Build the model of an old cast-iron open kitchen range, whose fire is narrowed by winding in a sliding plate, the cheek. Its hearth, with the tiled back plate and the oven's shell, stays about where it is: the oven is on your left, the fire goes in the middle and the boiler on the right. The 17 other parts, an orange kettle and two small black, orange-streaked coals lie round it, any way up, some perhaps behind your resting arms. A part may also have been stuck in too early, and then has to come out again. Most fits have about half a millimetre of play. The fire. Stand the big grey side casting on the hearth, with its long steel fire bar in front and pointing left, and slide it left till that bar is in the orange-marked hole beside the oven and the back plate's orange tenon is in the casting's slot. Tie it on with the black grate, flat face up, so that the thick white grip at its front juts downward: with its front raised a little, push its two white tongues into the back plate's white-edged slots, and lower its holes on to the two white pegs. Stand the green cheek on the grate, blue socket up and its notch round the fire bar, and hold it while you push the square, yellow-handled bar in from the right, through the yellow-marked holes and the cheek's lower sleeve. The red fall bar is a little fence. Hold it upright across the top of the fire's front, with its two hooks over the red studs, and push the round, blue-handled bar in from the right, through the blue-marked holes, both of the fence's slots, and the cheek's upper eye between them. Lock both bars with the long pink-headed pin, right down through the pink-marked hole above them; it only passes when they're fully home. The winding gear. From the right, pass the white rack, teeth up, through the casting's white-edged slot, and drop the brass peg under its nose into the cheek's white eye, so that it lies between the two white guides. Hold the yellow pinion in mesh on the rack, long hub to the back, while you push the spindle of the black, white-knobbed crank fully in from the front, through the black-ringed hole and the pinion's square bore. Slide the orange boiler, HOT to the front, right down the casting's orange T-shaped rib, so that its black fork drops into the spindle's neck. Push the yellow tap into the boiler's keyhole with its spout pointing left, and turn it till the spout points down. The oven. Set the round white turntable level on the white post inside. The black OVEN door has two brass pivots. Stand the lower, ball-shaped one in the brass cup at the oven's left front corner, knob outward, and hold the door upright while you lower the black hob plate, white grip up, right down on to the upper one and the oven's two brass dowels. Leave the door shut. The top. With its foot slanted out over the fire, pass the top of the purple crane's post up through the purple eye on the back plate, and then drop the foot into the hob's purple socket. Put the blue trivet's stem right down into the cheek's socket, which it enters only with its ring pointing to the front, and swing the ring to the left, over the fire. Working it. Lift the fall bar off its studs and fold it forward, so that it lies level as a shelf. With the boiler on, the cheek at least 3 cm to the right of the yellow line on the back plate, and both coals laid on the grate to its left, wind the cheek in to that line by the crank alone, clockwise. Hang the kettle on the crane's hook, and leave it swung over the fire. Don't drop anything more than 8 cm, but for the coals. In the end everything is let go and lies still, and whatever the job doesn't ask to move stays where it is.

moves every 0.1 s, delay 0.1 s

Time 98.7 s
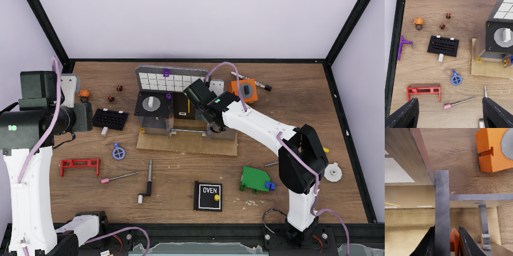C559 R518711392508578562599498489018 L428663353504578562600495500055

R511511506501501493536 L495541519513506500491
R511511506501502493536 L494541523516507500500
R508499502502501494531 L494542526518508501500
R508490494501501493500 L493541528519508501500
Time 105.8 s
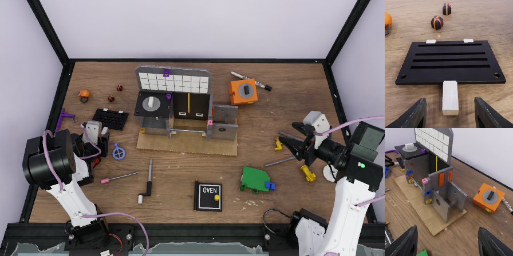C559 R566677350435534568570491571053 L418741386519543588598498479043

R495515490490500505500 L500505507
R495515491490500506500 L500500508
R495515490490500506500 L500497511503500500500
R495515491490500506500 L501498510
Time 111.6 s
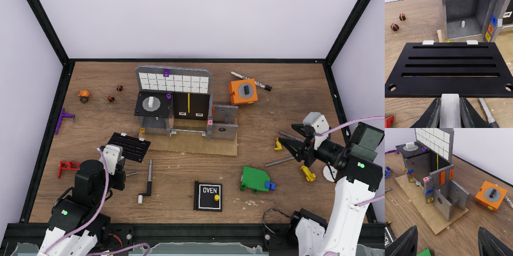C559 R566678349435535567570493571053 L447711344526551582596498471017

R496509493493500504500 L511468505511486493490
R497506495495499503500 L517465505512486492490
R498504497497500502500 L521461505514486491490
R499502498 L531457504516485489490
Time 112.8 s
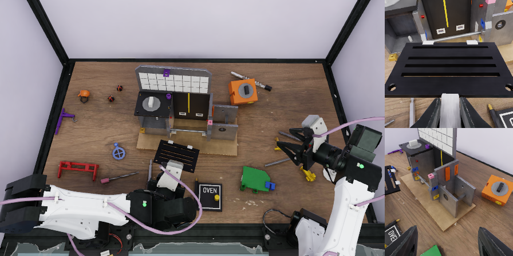C559 R565681348434537565570500571053 L489712335520542589597507475017

L518544502510493489490
L506538512508494489490
L500530520506495491490
L504507526506496490490
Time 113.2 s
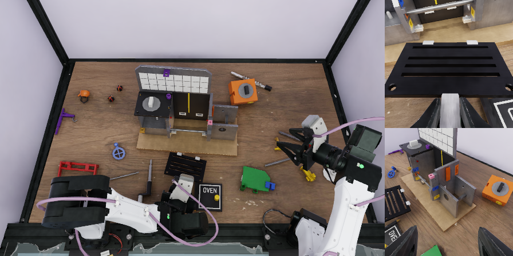C559 R565681348434537565570500571053 L493732334518540590597508477017

L509494530505497490490
L510489526504499493490
L510490522503500496490
L511489516503501497490
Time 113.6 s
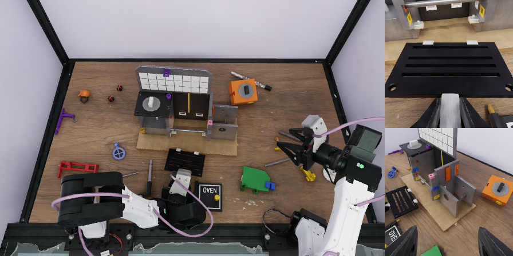C559 R565681348434537565570500571053 L494735341518538591598502480017

L512488512503500496490
L509488509503500497490
L506489508503499497490
L504489508503498498490
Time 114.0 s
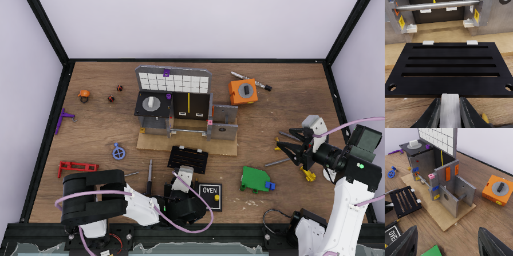C559 R565681348434537565570500571053 L496734343521538590597500478017

L503489507503498498490
L503490507503498499490
L503490507503498499490
L502490507503498498490
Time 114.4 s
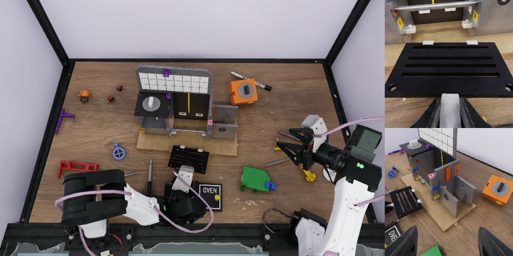C559 R565681348434537565570500571053 L496734343521538590597499477017

L502490507503497498490
L502490507503497498490
L502490507503497498490
L502490507503497498490
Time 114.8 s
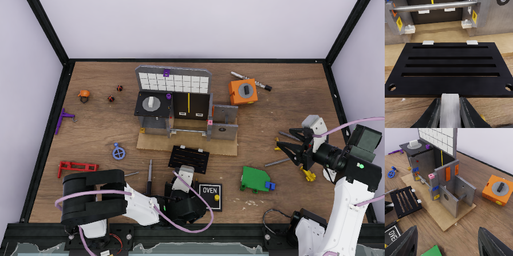C559 R565681348434537565570500571053 L496734343521538590597499477017

L502490507503497498490
L502490507503497498490
L502490507503497498490
L502490507503498498490
L503490505503498498490
L503491504503499499490
L503492502502499499490
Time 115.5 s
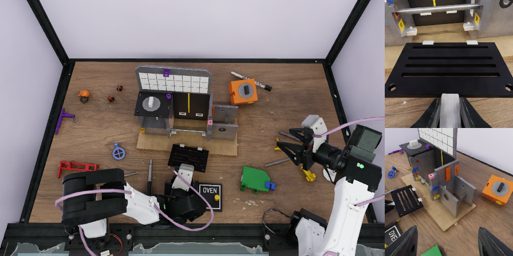C559 R565681348434537565570500571053 L496734344521537590598499478017

L502493502
L502493502502498499490
L502493502502498499490
L501493502
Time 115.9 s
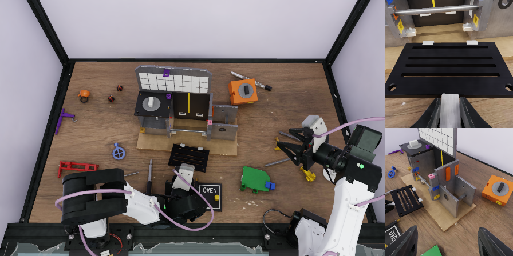C559 R565681348434537565570500571053 L497733344521537591598499478017

L500494502
L499495502
L499495502
L499498504
L499500505501499501490
L500502507
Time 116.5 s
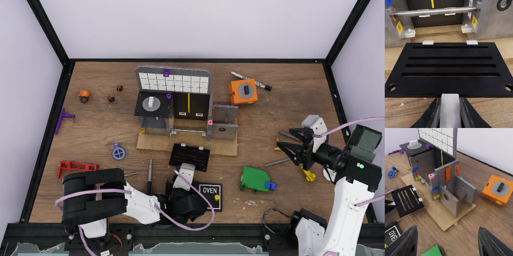C559 R565681348434537565570500571053 L497733344521537591598499478017

L501501506501500501490
L502499506
L503497507
L502497507
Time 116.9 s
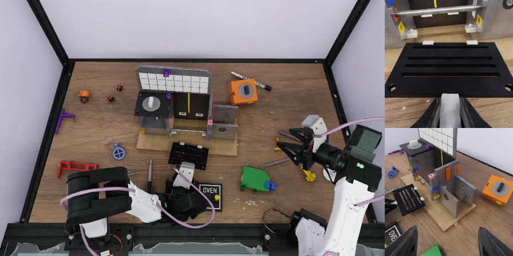C559 R565681348434537565570500571053 L496734346519537591598500480017

L502497508501501498490
L503498508
L503499507
L502499507
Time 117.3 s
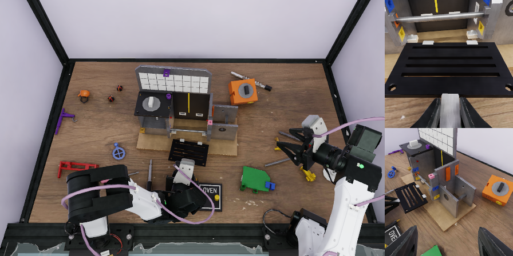C559 R565681348434537565570500571053 L497733349519535592598499480017

L502499507501501499490
L502499506
L499499505501500499490
L497497503501499499490
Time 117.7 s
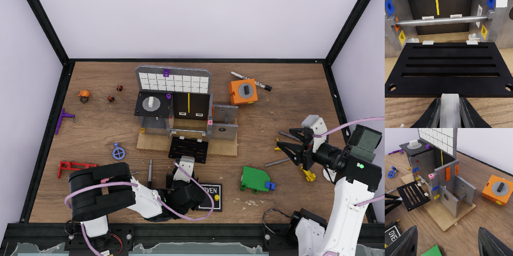C559 R565681348434537565570500571053 L496733351518534592598499481017

L494496502501498499490
L493496501
L491496502501497499490
L489496502501496499490
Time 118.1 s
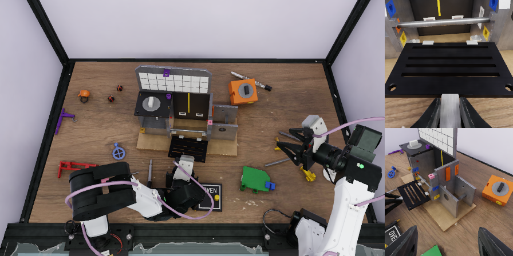C559 R565681348434537565570500571053 L496733352517534592598499482017

L488496502501495499490
L486496502501495499490
L485495502501494499490
L484494503501494499490
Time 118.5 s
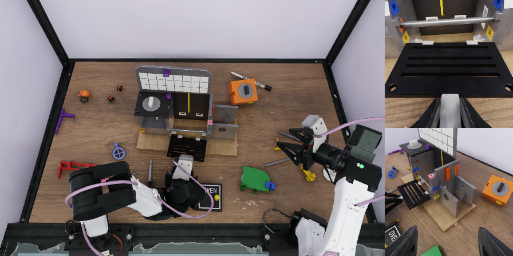C559 R565681348434537565570500571053 L495733352516535592599500483017

L487494504501494499490
L490494506501494499490
L493494507502494499490
L495493509502494499490
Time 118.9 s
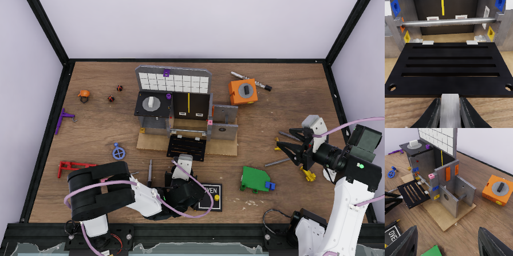C559 R565681348434537565570500571053 L495733353516535592599499483017

L497493509502494499490
L498494510501494500490
L498496510501495501490
L498498511501495501490
